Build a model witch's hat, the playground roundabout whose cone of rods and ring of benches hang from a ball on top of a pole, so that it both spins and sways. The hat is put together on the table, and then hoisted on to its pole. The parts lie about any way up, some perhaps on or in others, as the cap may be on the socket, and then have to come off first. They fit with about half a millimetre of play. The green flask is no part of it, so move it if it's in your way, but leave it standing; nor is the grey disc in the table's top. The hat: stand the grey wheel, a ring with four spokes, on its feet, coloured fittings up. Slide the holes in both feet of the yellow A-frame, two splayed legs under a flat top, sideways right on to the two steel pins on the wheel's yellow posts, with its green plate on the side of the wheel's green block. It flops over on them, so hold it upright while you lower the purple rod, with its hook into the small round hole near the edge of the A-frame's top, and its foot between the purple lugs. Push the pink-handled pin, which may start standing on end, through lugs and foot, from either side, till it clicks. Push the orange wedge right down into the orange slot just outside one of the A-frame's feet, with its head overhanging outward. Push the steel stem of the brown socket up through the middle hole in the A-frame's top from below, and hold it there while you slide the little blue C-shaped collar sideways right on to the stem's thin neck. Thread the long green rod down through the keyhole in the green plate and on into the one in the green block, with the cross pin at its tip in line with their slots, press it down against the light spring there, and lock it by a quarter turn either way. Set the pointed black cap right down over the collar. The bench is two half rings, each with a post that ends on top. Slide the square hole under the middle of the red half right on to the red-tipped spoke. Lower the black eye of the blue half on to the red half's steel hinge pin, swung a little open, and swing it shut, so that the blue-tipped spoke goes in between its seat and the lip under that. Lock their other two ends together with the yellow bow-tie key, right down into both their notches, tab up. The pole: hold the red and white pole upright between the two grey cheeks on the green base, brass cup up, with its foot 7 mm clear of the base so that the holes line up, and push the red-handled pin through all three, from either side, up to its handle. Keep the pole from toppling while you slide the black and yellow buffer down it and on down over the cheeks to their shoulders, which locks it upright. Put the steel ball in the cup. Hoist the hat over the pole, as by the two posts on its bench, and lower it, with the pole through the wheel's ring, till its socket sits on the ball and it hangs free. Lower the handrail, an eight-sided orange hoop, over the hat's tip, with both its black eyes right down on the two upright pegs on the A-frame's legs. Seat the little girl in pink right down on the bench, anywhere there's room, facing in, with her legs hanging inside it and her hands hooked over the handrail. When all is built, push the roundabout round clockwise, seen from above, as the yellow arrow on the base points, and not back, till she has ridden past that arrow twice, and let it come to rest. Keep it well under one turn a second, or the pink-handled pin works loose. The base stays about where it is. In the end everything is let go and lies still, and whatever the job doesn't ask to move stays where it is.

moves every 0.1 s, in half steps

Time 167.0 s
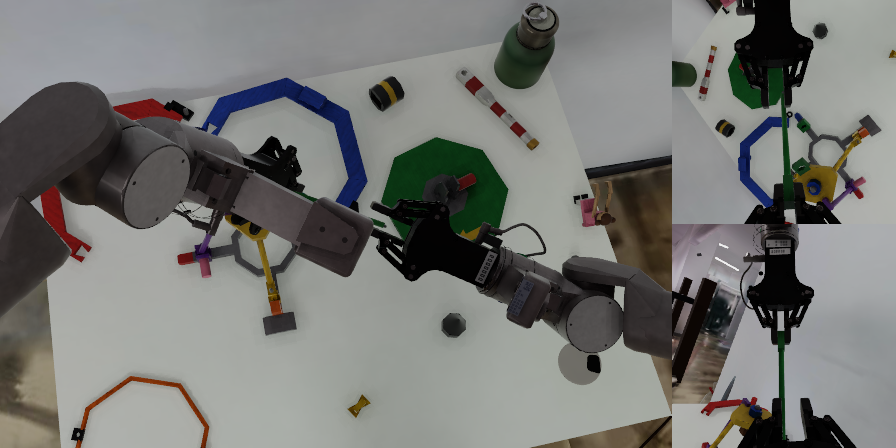C571 R510675311409475532540463584017e635652266 L491664313537590523459538417009e410601237

L472484509512524510492
L461480511515532515492
L452474515519536518492
L450472517521540518492
L450470517521542518492
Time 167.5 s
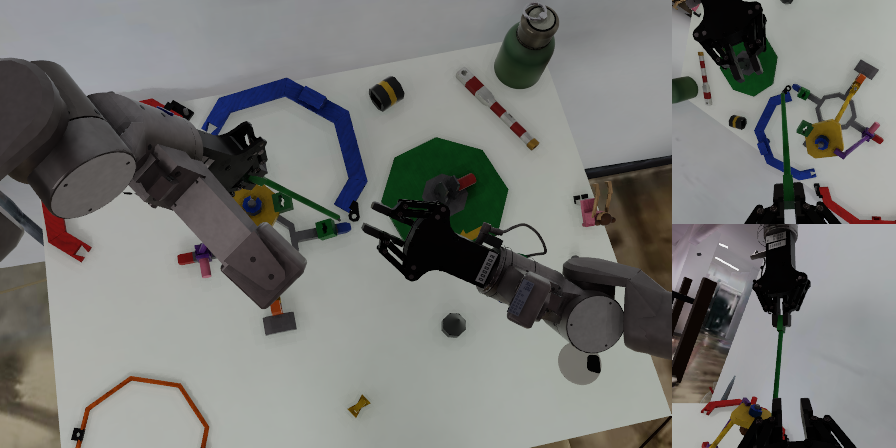C571 R510675311409475532540463584017e635652266 L482659315532591525432541439009e409601234

L450468517521542518492e497486481
L450468517523542521492e500484480
L448470517523540521492
L467490512516530513492
L484508511511520508492
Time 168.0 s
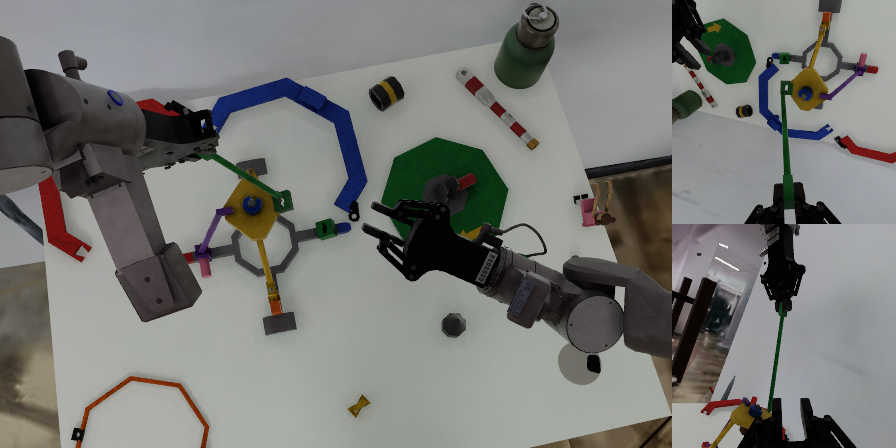C571 R510675311409475532540463584017e635652266 L469653320526591533409535476009e408599230

L499522506505510505492
L506524499e504494501
L507516497e504492499
L500508498
hold
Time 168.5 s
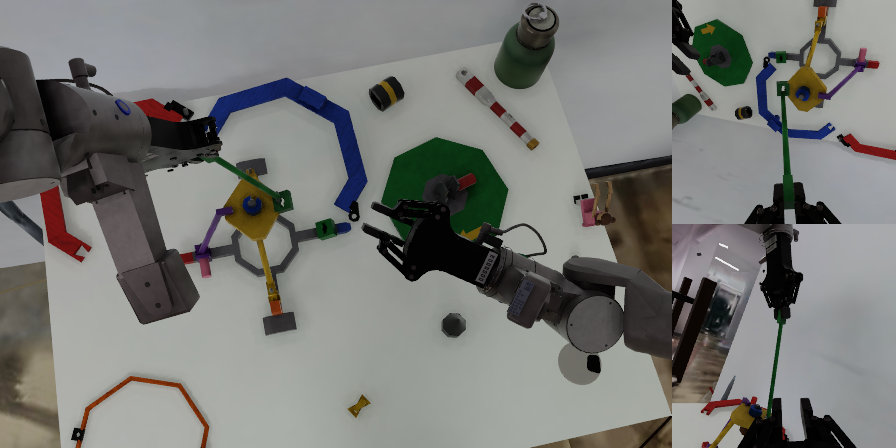C571 R510675311409475532540463584017e635652266 L470656320526591533408534479009e408599230

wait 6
L500502498
L502506498
L502510498
L502510498
L500508500
L500506500
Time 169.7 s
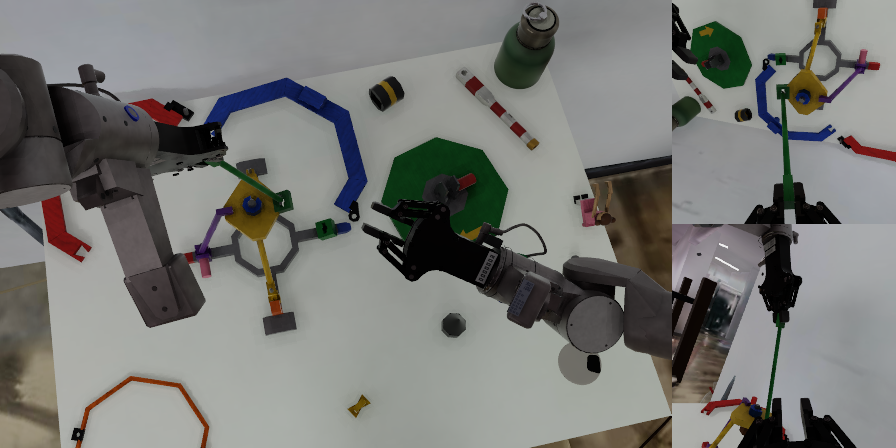C571 R510675311409475532540463584017e635652266 L471658320526591533408534479009e408599231

L500506500
L500506500
L500506500e504494499
L500506500e504492499
L500504500
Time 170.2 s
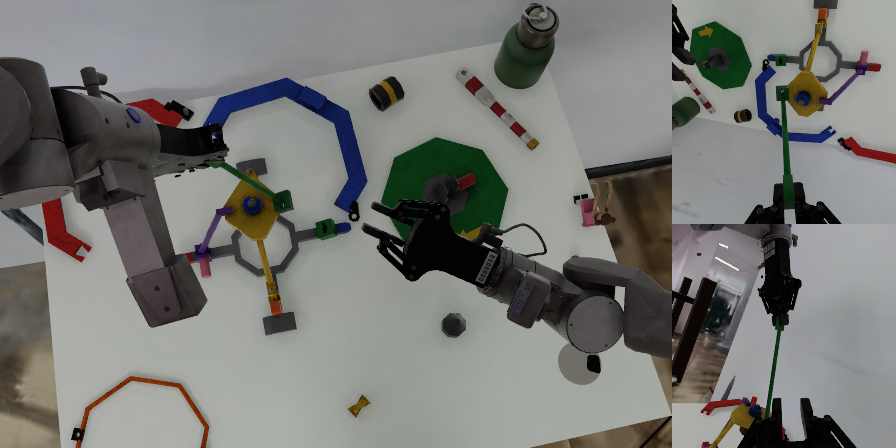C571 R510675311409475532540463584017e635652266 L471659320526591533408534479009e408599231

L502504500
L502504500
L502504500
L502506500
L502510500
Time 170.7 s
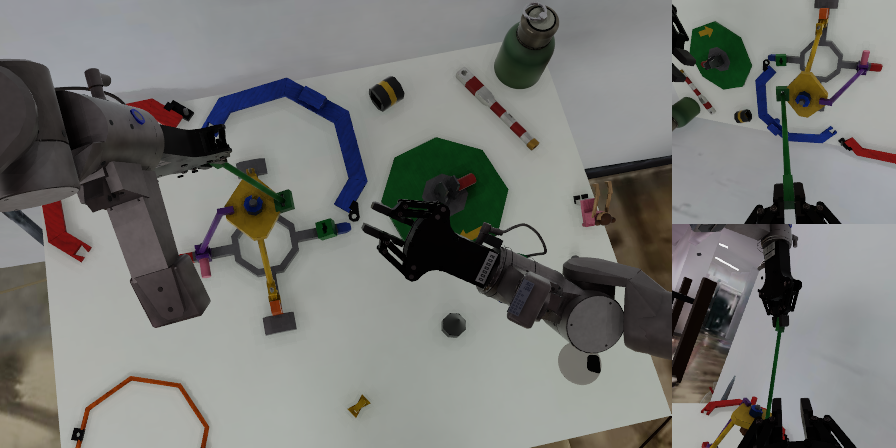C571 R510675311409475532540463584017e635652266 L471660320526591533408534479009e408599231

L502512500
L502512498
L502512498
L502508500
L500504500
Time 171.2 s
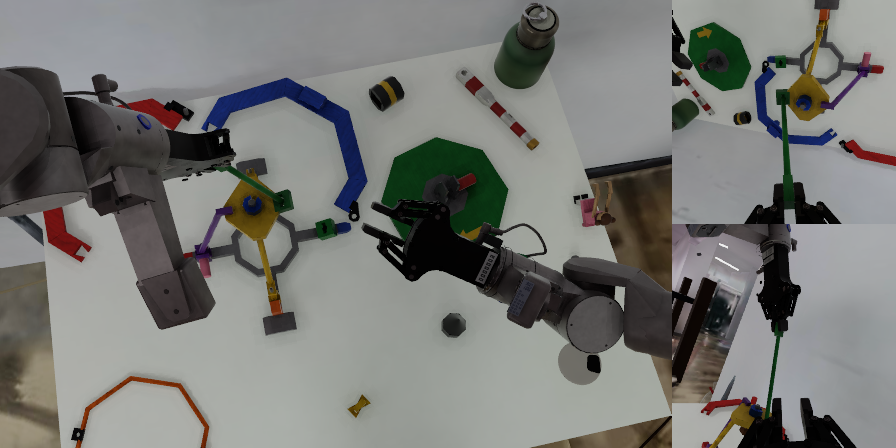C571 R510675311409475532540463584017e635652266 L472661320526591533408534479009e408599231

hold
hold
L502510500
L506518501
L512536502
L516548503
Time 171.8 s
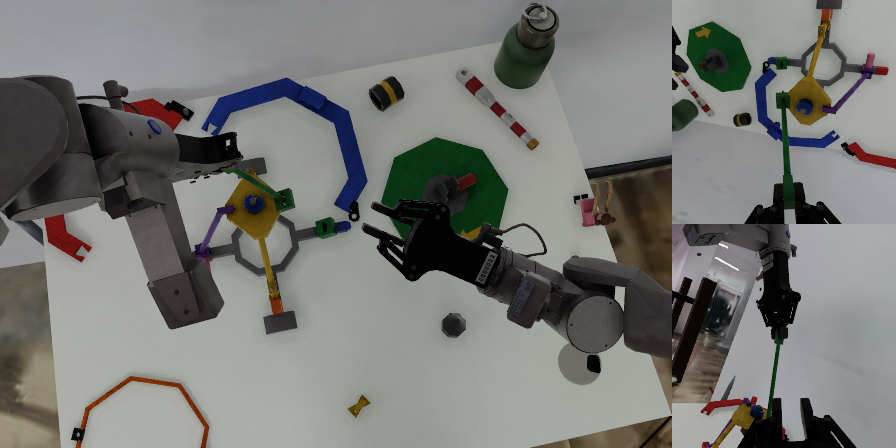C571 R510675311409475532540463584017e635652266 L473666321526590534408534479009e408601233

L520560502
L522562502
L522564500
L520562500496502499492e499532528
L513540498e496526520
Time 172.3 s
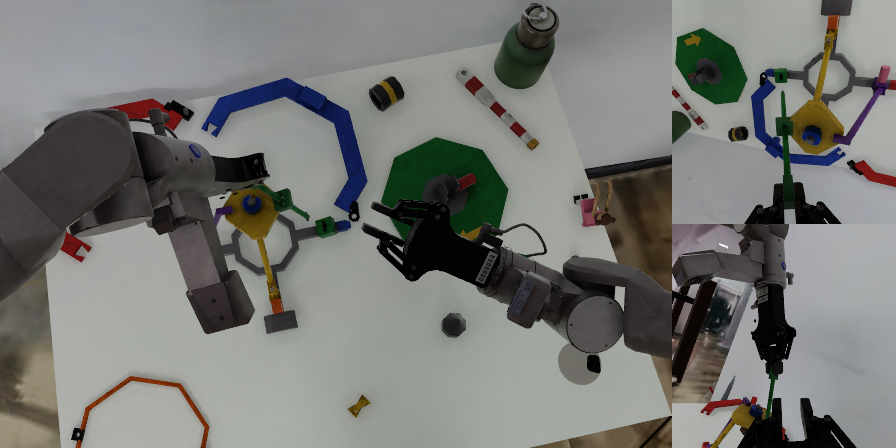C571 R510675311409475532540463584017e635652266 L478679322526591533408534479009e409605238

L513534498
L512532502
L512536500
L510526500
L508522500
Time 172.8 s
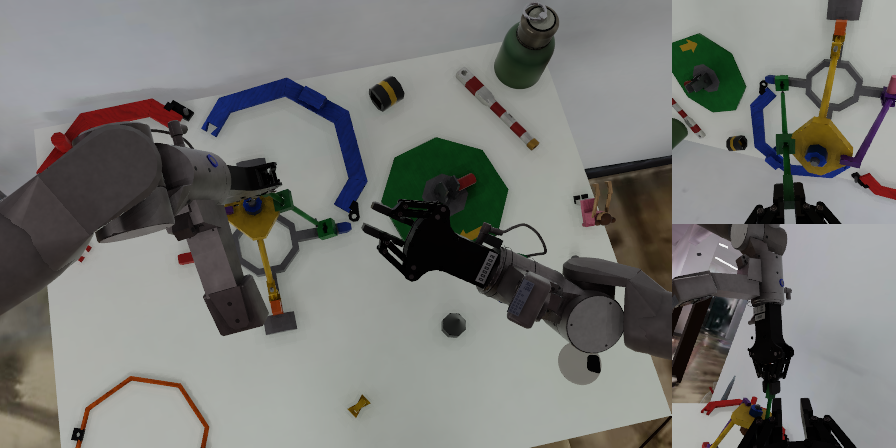C571 R510675311409475532540463584017e635652266 L481687323526591533408534479009e410608242

L506518499
L506518499
L506516499
L504516499
L504514499
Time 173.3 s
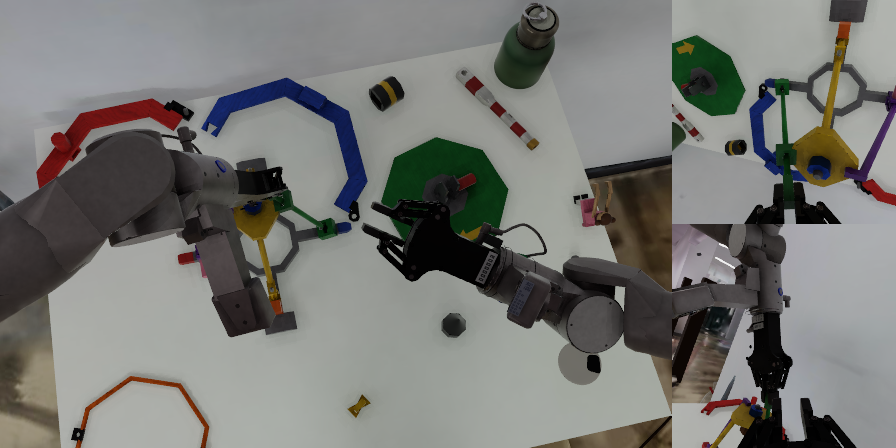C571 R510675311409475532540463584017e635652266 L482690323526591533408534479009e410609243

L504512499
L504508501
L502504500
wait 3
L502502500
L502504500502500500492
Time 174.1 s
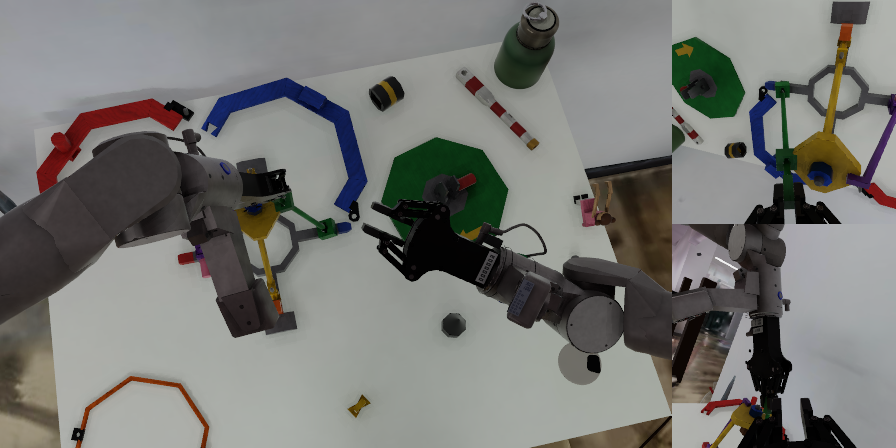C571 R510675311409475532540463584017e635652266 L482692323526591533408534479009e411610244

L502504500
hold
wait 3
L500502498
L500504500
L502506500
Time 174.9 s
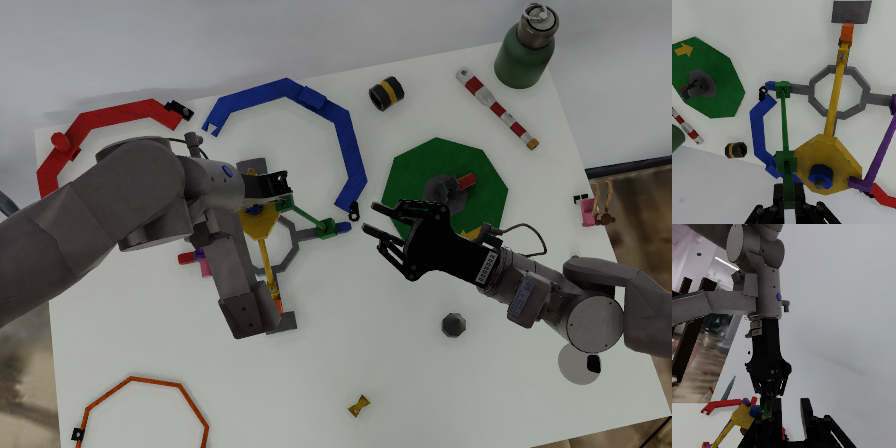C571 R510675311409475532540463584017e635652266 L483692323526591533408534480009e411610244

L502506500
L502504500
L502504500
L502504500
L502504500
